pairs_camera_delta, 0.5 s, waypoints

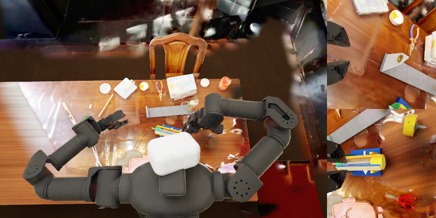R 115 121 1123, -26 31 91, -26 89 -38, 12. L -242 57 1269, 41 -14 90, 50 86 -9, 25. Camera 1325, 0 -33 -94

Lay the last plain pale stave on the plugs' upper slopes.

R: position x=+0 y=+0 z=+0 grip=-1 | L: position x=-174 y=-77 z=+81 rotation rx=-11.8 ry=-6.1 rz=-33.1 grip=-1
